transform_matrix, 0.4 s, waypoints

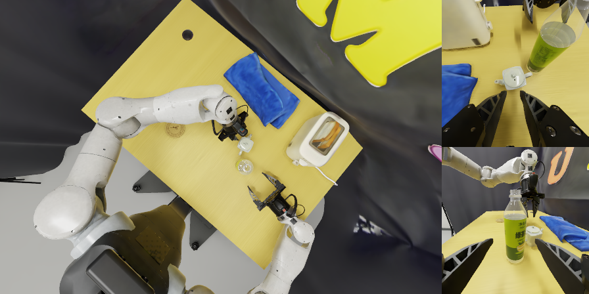R 371 -171 118, 12 98 -15, 99 -12 0, 82. L 473 16 122, -3 -47 -88, -100 7 0, 27. Camera 351 11 905, 4 4 -100, 66 -75 0
right matrix: 0.021 0.993 0.119 0.371 0.152 -0.121 0.981 -0.171 0.988 -0.002 -0.154 0.118; gripper: 0.082
left matrix: -0.063 -0.998 -0.031 0.473 -0.881 0.070 -0.469 0.016 0.470 -0.002 -0.883 0.122; gripper: 0.027

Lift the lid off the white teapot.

right matrix: 0.019 0.993 0.120 0.383 0.153 -0.121 0.981 -0.093 0.988 0.000 -0.154 0.105
left matrix: -0.064 -0.998 -0.030 0.470 -0.881 0.070 -0.468 -0.029 0.469 -0.003 -0.883 0.089; gripper: 0.026
